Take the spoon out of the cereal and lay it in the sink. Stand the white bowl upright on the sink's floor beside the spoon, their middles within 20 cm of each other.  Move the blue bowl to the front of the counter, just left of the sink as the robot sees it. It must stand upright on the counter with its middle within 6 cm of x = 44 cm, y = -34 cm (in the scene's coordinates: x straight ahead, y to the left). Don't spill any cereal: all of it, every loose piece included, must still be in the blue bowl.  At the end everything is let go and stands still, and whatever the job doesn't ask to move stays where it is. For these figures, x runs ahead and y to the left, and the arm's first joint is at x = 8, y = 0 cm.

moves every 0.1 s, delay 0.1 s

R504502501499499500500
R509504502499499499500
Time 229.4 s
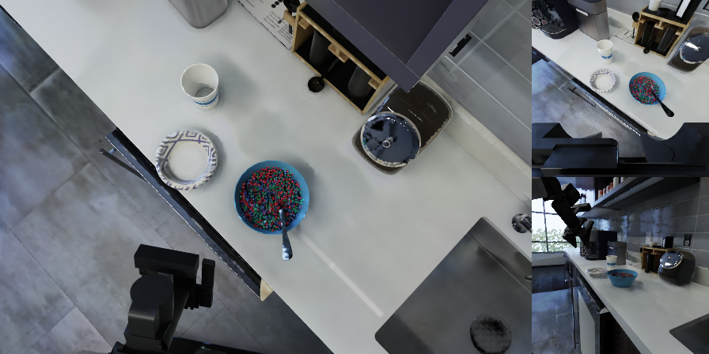C579 R462702250514571569598498482074

R521509506497496498495
R532515510494494497495
R538521514492491496494
R538528517490489496500
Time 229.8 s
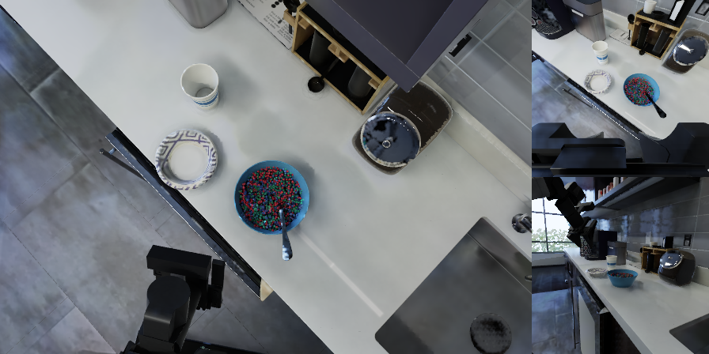C579 R471702251516570569598494482068

R531530516490488497500
R531530515491488497496
R532529514492487496493
R530528513492488496500
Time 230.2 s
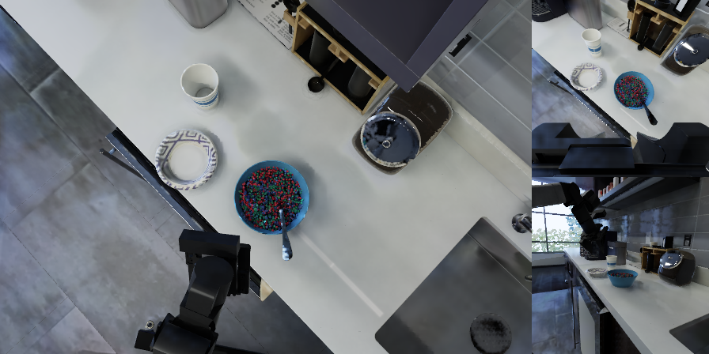C579 R481708254515575564599490489058

R533530513492488497496
R534531513493488497494
R533530511494489498500
R532529509494489498500
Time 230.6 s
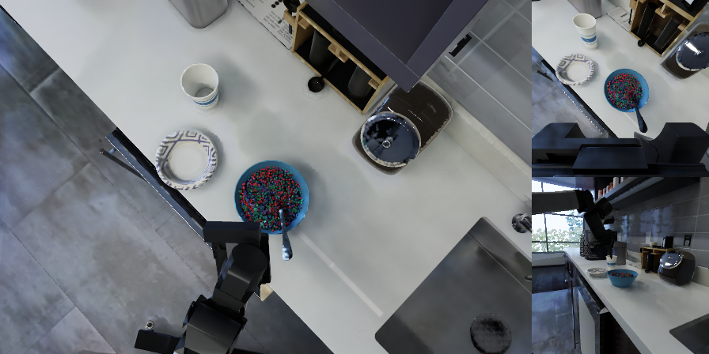C579 R492715256513578561599485498052

R529526509495489499495
R526523508496490499500
R520521507496491500500
R516520506496492501500
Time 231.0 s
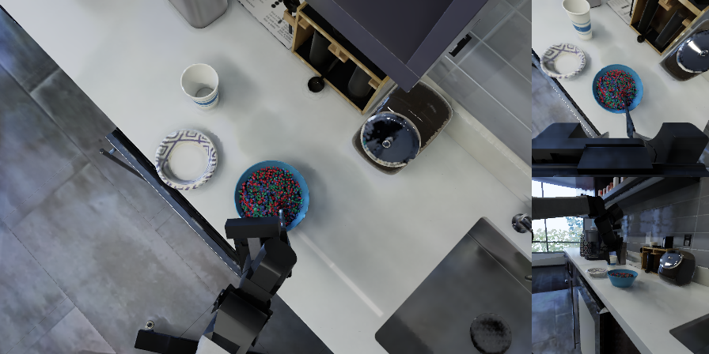C579 R501719257512580559598482505047

R513519506496493501500
R511520504496494502500
R510521502495495503500
R509521502495496503500
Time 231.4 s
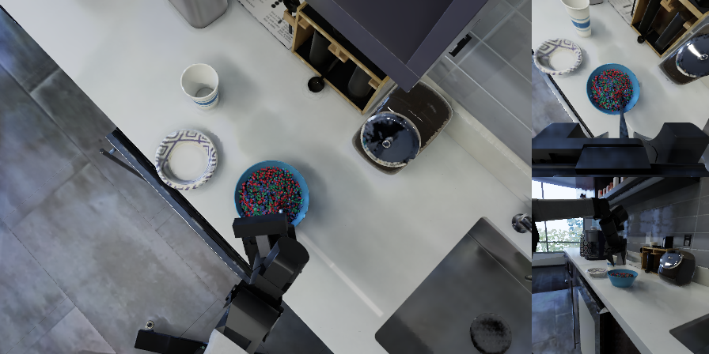C579 R506721259511580559597480510048

R507520501496496503500
R505520500495496504500
R506521501495496504500
R506521501495497504500
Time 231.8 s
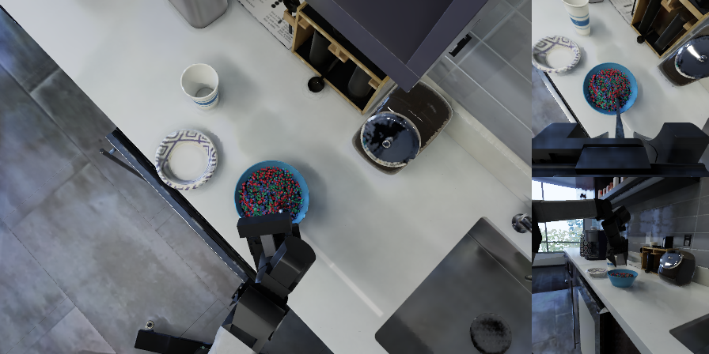C579 R508721259511579560597478511048

R503521499495497505500
R500520499495498505500
R499518499495498505500
R499518499495498505500
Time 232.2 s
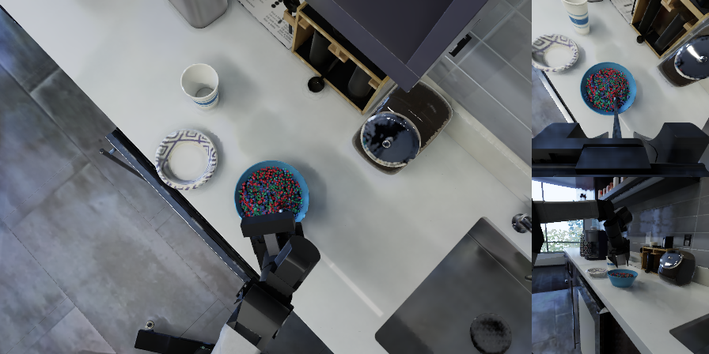C579 R509722259510580560597478512048

R499519499495498505500
R498518497495499505500
R498513496496499503500
R497507496498499502500
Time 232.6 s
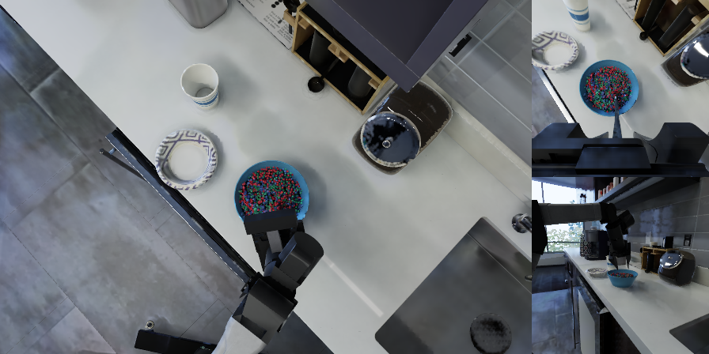C579 R509725260507582557597482514048

R498504497
R498503498
R499503498
R499503498
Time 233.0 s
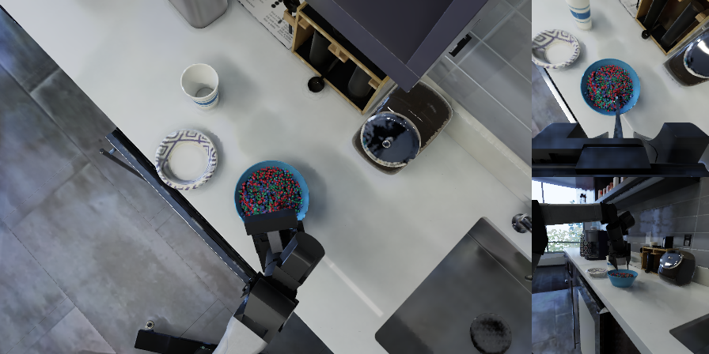C579 R509726260506582557597482515048

R499502499
hold
hold
hold
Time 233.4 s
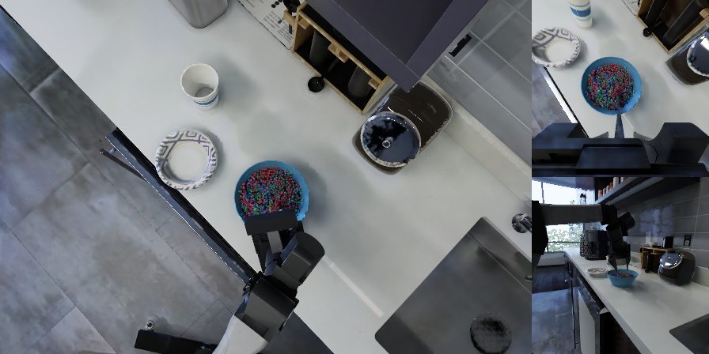C579 R509727259505582556597483515048

R500502501499501500500
R500504502
R501512504497503502500
R502520506496504503500
R502527508494504504500
R503530509494505504500
R504526508495505503500
R504521508496506502500
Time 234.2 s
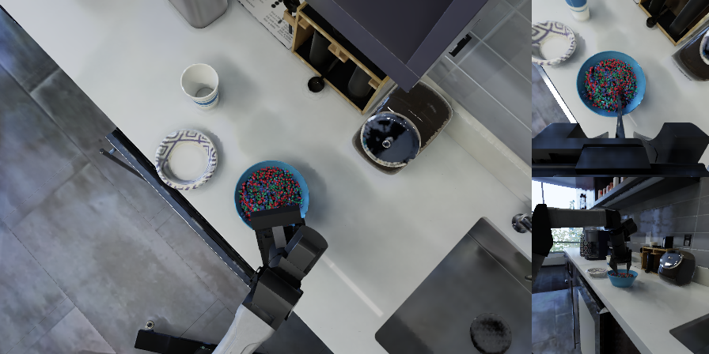C579 R509733260502585552598489514048

R504514508497505500500
R504511508498504499500
R504507508499503498460
R504504508500503498460
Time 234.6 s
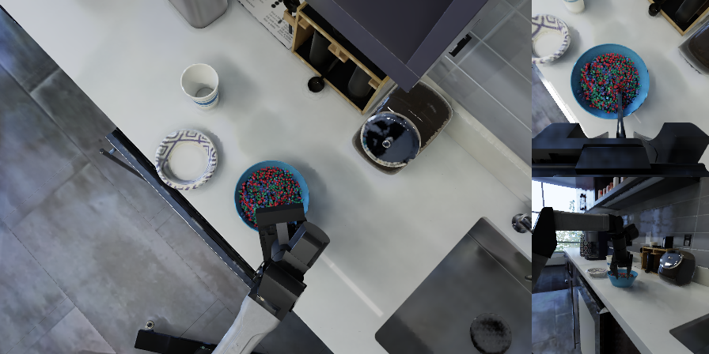C579 R509737260501587549599492512041

R504503508500503498466
R504503508500503498482
R504503507500502497483
R504502507500502497483
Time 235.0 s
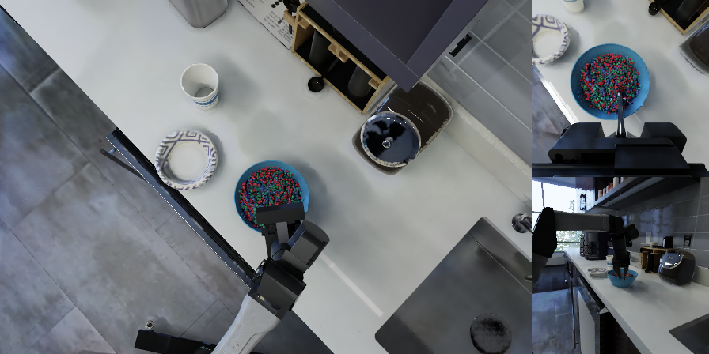C579 R509738261501587549599492511018

R504498503501502497490
R505494499501502498490
R505483494504503496490
R506472490506503495490
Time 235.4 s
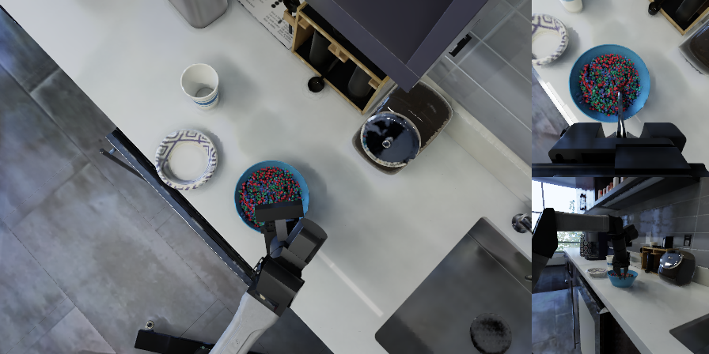C579 R509738261502587549599492511018

R505457490509503492490
R503443491513502490490
R503440492514502489490
R503442494514501490490
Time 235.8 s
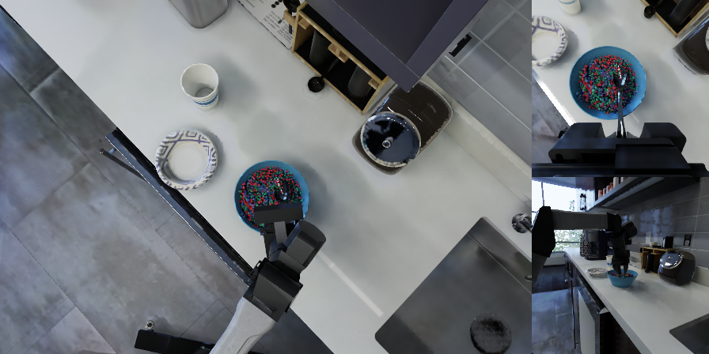C579 R509734260506586551599488509018

R503454496511501492490
R504465497509501494490
R504470496507501495490
R503471496507501495490
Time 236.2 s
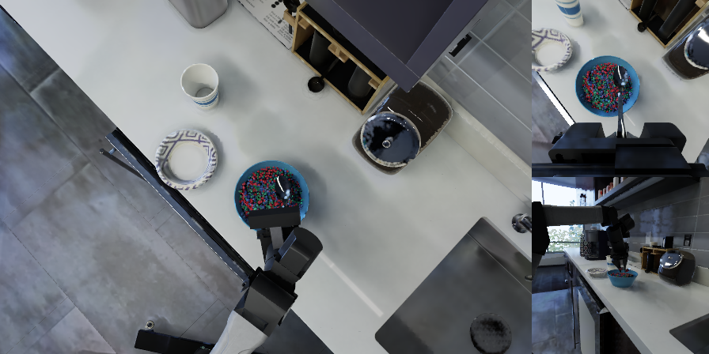C579 R509728260509583555598484508018

R503471496507500495490
R503471496507500496490
R502472497507500496490
R500477497506500497490
R498488499503499498490
R498499501
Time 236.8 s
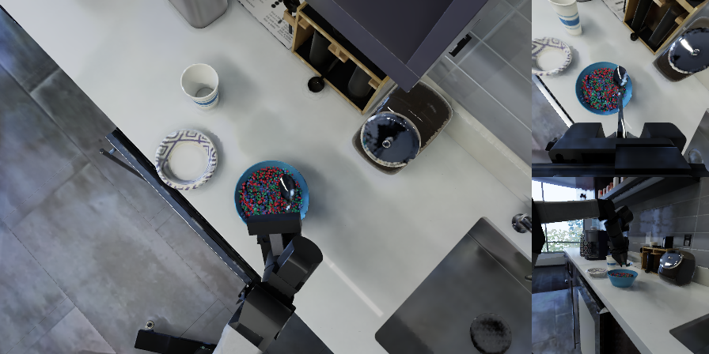C579 R510719258514579560597478505018

R499506503
R499508503
R499508503
R499508503
R499508503
R499508503
R500507502
R500507502
R501507501
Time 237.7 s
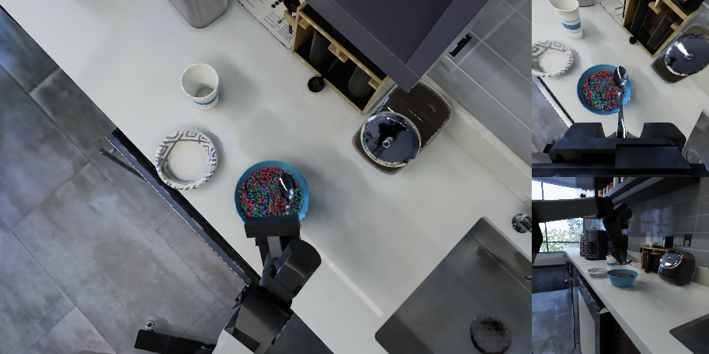C579 R510719259514578561597478505018

R500506501
R500504500
hold
hold
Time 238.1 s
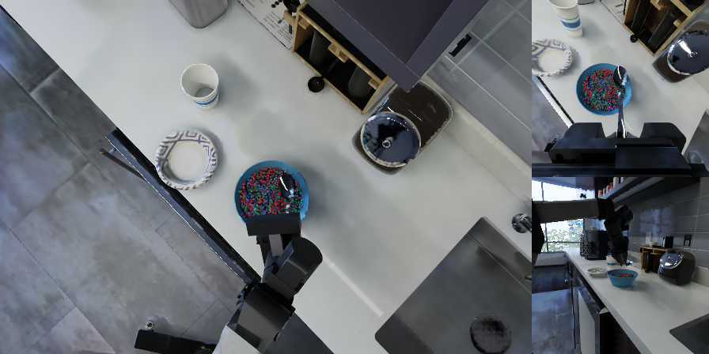C579 R511720259514579560598479505018

hold
R504501498500502501490
R508501496500504501490
R519500493501509501490
R531500489502515501490
R542499486502521501490
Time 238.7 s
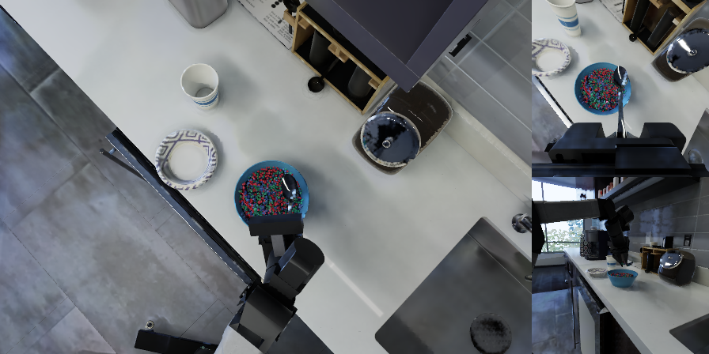C579 R513721258515579559598480503018

R548496485503525501490
R541493488503522499490
R541490486504522498490
R541489483504523498490
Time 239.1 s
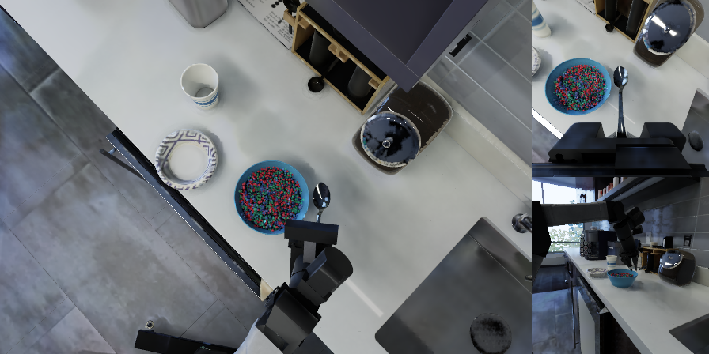C579 R525724254523580556597483485018

R539489485504521497490
R543491482504522497490
R544494479503523497490
R541493481503522497490
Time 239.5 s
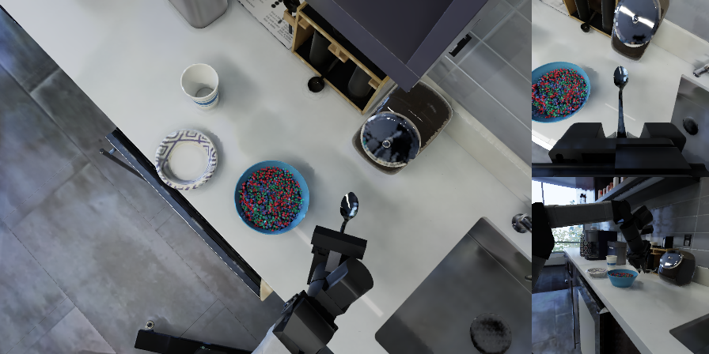C579 R535724250532578553593484468018

R543494478504523497490
R543494477504523496490
R542494477504522496490
R544495476504522496490
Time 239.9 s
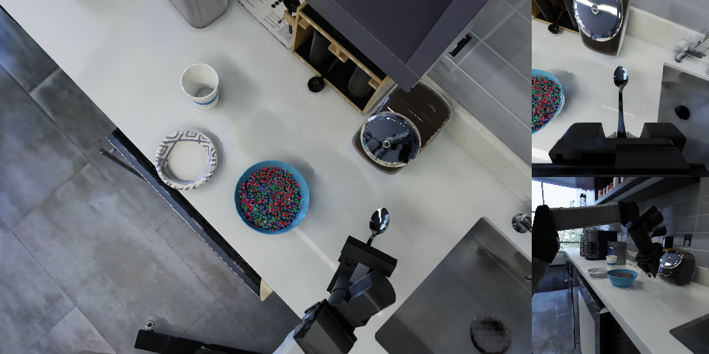C579 R548727243542578547585485449018

R545497475504523496490
R544498475504523496490
R544500473504523496490
R544501472504522495490
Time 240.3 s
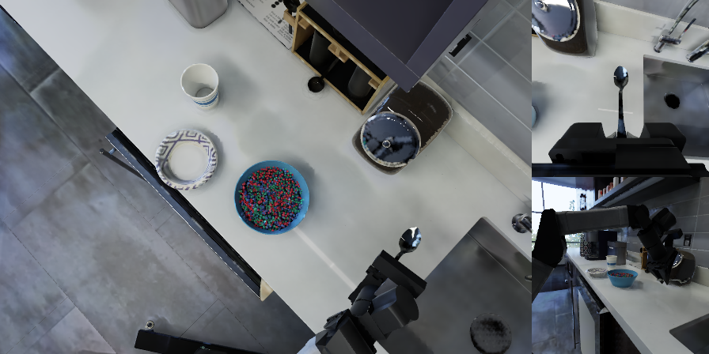C579 R558729237549577541575486436018

R544502472505522495490
R534497479504517495490
R533500480504517495490
R534502479504518495490
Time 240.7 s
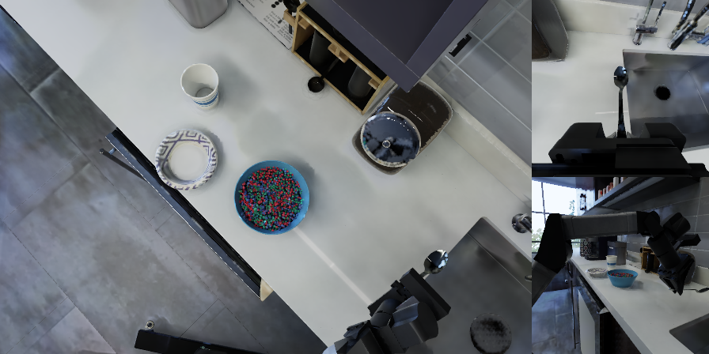C579 R568734229556576534564487424018

R539505476504519495490
R534504477503517496490
R534507475502517496490
R533508475503518496490
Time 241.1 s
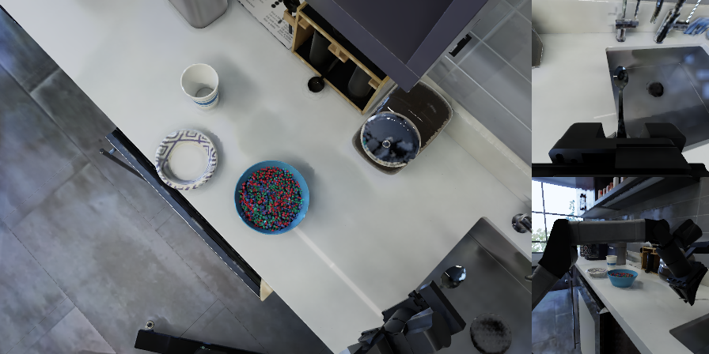C579 R577740223560575527552489416018

R537509475503518495490
R532504479503516495490
R531508478503516495490
R529512478503517496490
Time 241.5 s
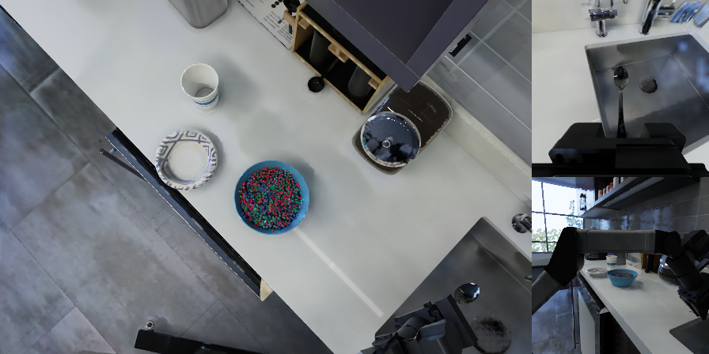C579 R584746218563575522543490410018

R532516477503518496490
R526512481502515496490
R524516481502516497490
R523518482502516496490
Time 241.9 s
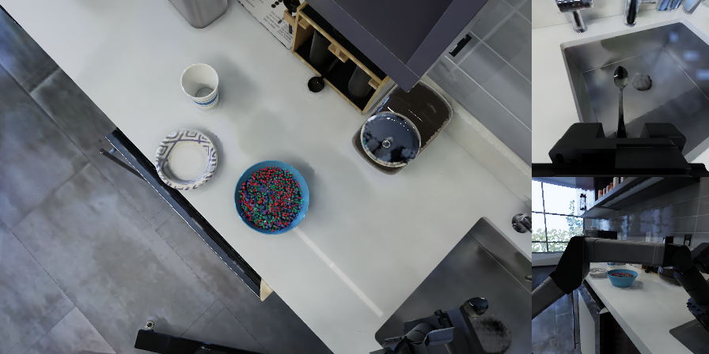C579 R591754213564575516533492406018

R525521483502517496490
R524531482502518497490
R522539481501519498490
R519534482501518498490
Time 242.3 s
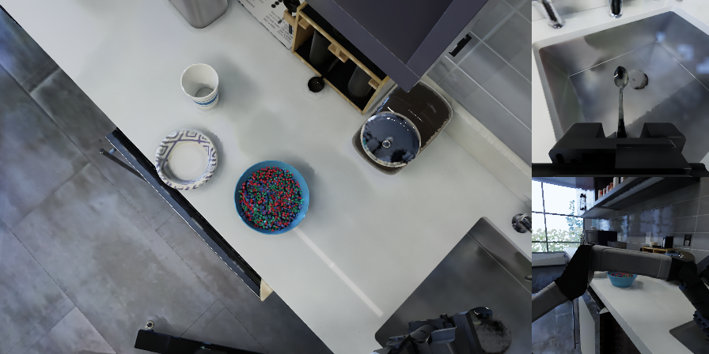C579 R596765210566574509520494402018

R517534484501518497490
R515537485501517498490
R512530486501515498490
R511531486501514499490
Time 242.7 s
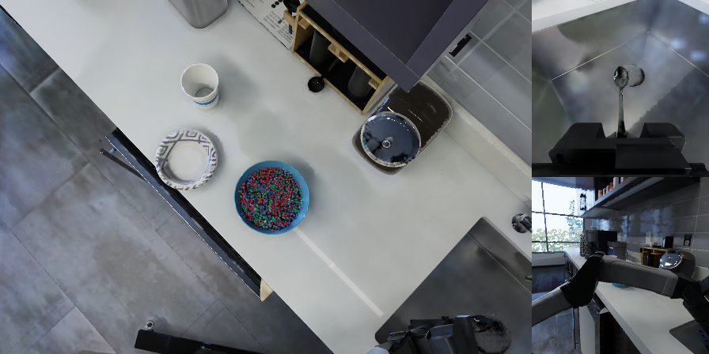C579 R599774209567574503510495401018

R510528485500514499490
R510523486500513498490
R510519487500512498490
R511513488500511497490
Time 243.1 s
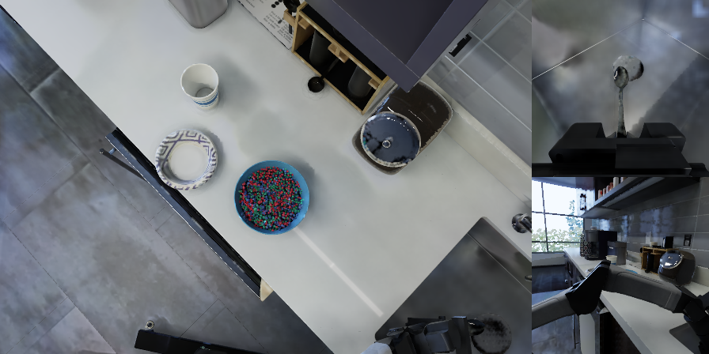C579 R600785207565576498503495400018

R512508489500511496490
R512503490500510496490
R513498490501509495490
R513496490501509495490
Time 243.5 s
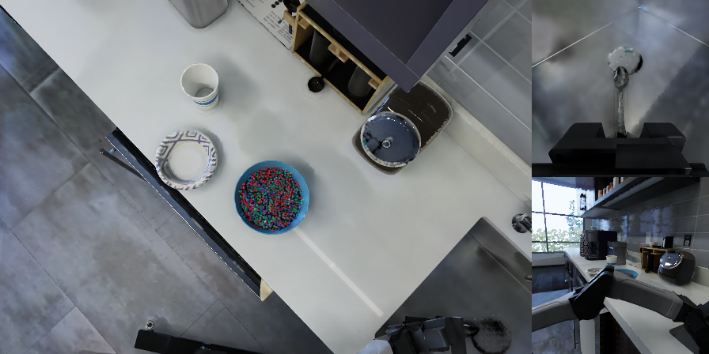C579 R600791206564577495498495400018

R513497490500509495490
R512499490500508495490
R511500490500508496490
R509500490500507497490
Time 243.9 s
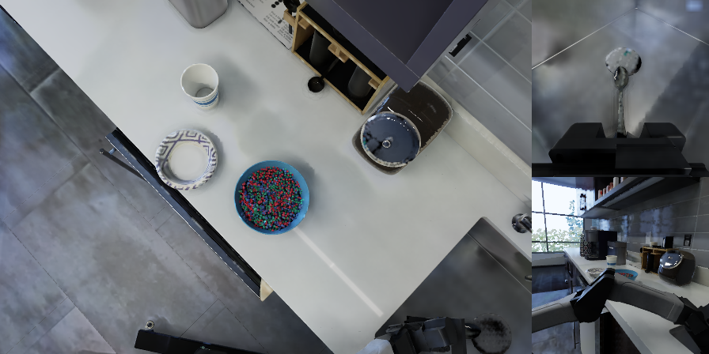C579 R601792206565576494496496400018

R509499490499507497490
R508497490499506497490
R507497490499506497490
R506496490499506498490
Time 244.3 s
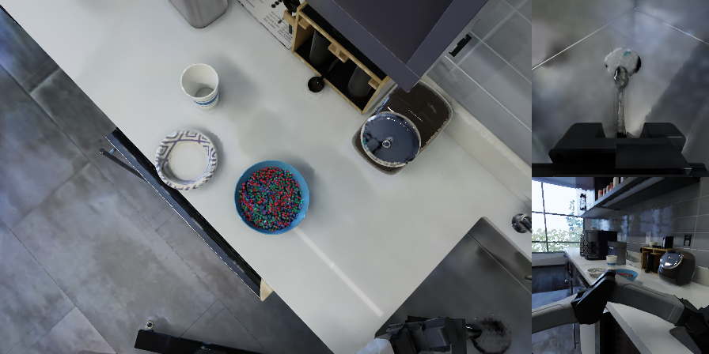C579 R602793206566575494495496400017

R506496490499506498490
R506496490499506498490
R504497491499505499490
R501498493499504499490
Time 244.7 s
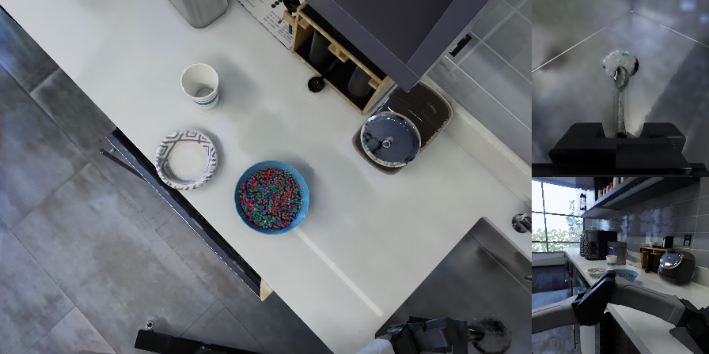C579 R604792205567574491491496400017

R499499496
R497501499
R497501501
R497501502
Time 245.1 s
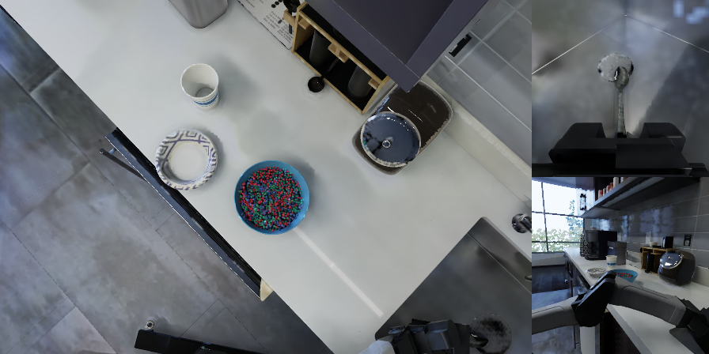C579 R605792203568573489488496401017

R497501502
R497501501
R497501501
R497500502
R499497502
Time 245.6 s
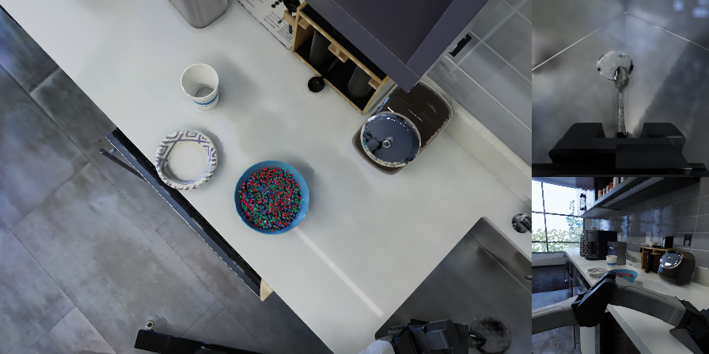C579 R604793203566574489488495401017

R501495502
R501495501
R501495501
R501495501501499500517
R501495501501499500517
R501495501501499500516
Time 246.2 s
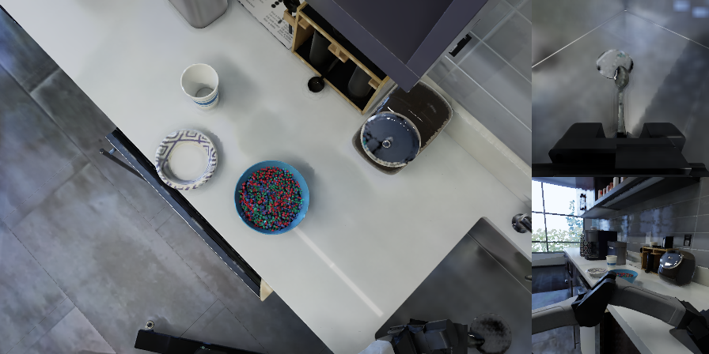C579 R604794203566574488488495401035

R501495502
R501495502
R501495502
R502494503
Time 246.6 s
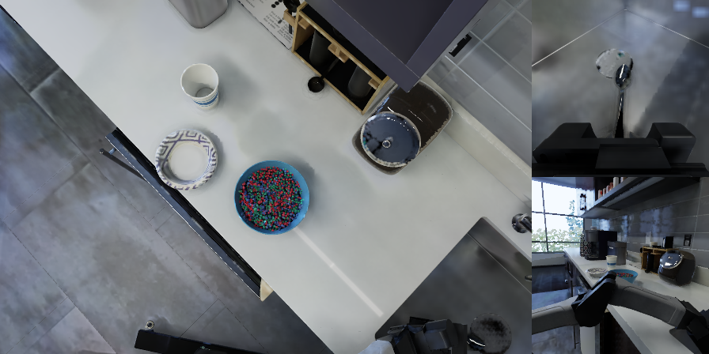C579 R603794203566574488488495401033

R503494502
R503490502501499498500
R501489501500500498500
R501478501501500497500
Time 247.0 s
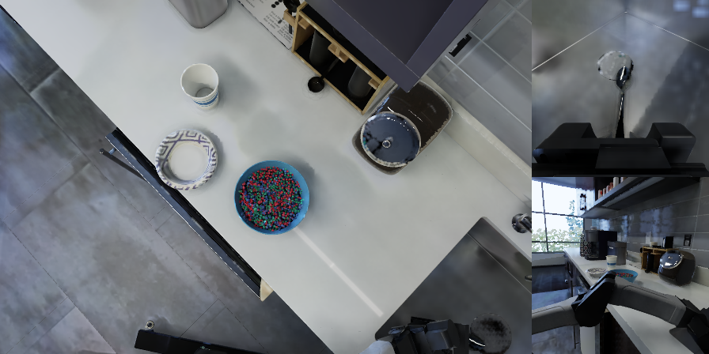C579 R604792203566574489489495401033

R501464500501500495500
R500446503503500493500
R498434506504500491500
R495430514507499491500
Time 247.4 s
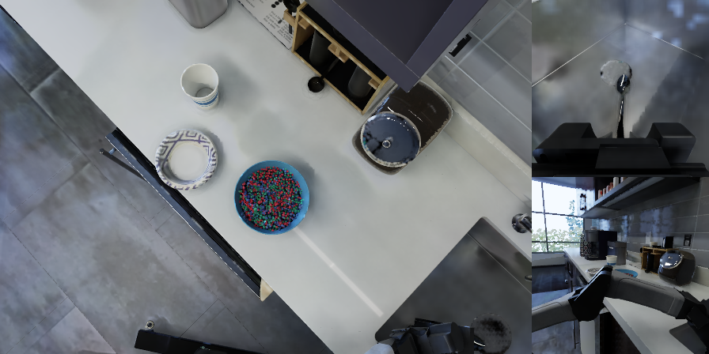C579 R604782204570571490488497401033

R492434520509499492500
R488442529512499494500
R483451537513498497500
R477456542513497499500
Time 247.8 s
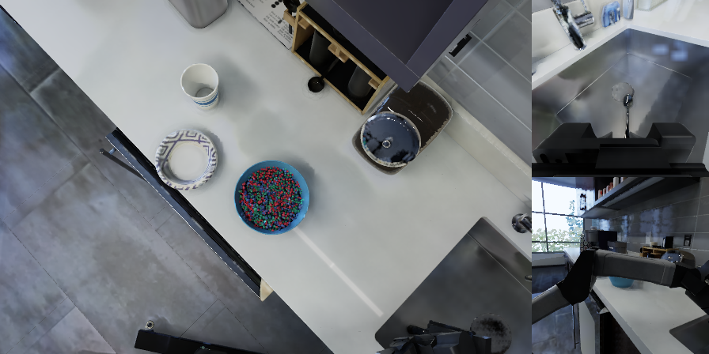C579 R605757208578562496489508401033

R474452543514497499500
R468447541514497500500
R464442540515497499500
R458443538514497500500
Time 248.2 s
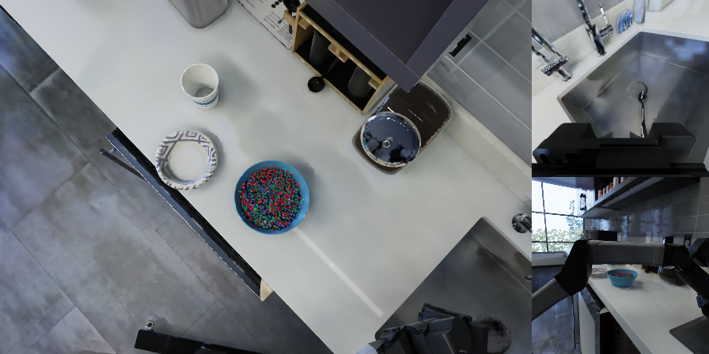C579 R597745221578562507493519402033

R452450537513496501500
R452467532511496504500
R454485528508496507500
R459497524506497509500
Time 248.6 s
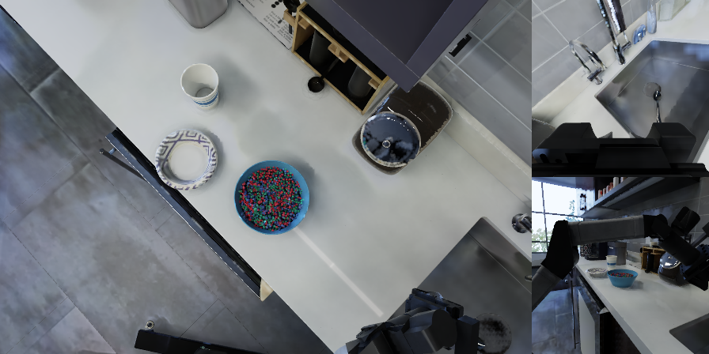C579 R584723232580556519500533406033

R472510515503498509500
R470510514503498509500
R465506515504498509500
R458500518505497509500
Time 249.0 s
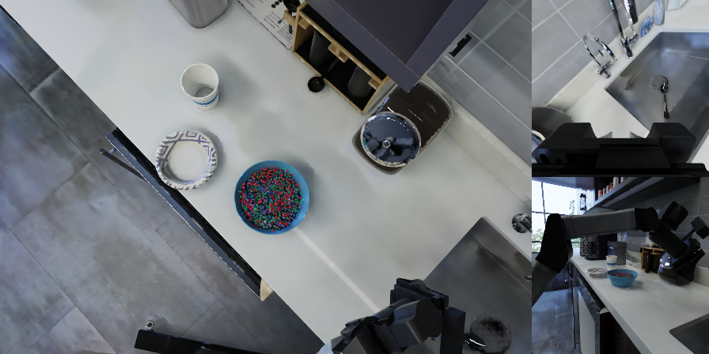C579 R575722238576560524500537407033

R467497516504497506500
R466496517505497506505
R463501515505497508505
R457506516504497510500
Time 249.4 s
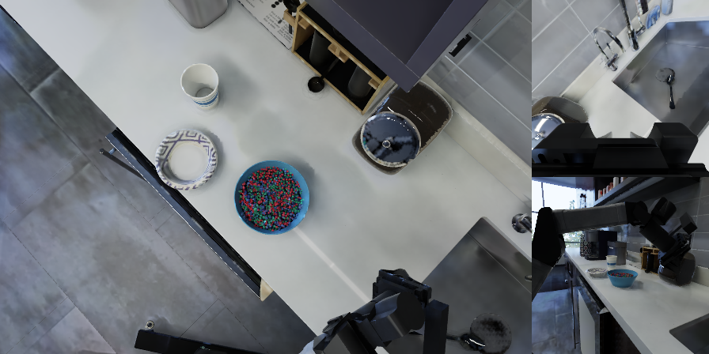C579 R566717243574560530503542409036

R466508513503497509500
R465508514503497508500
R462509513503497509500
R456510514504497510500
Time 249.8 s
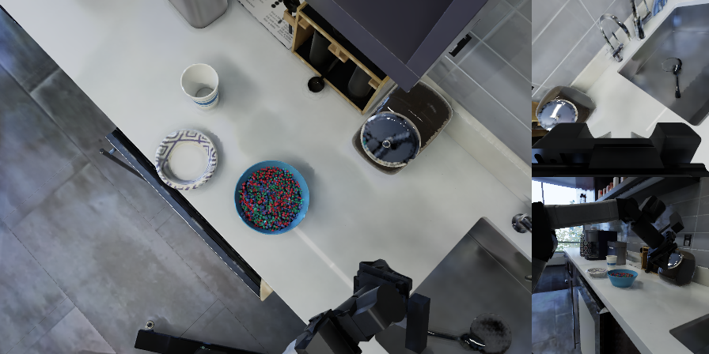C579 R554716247568564536504546411038

R466508513503497508500
R464507512503497508500
R463509511503497509500
R455513511503496511500
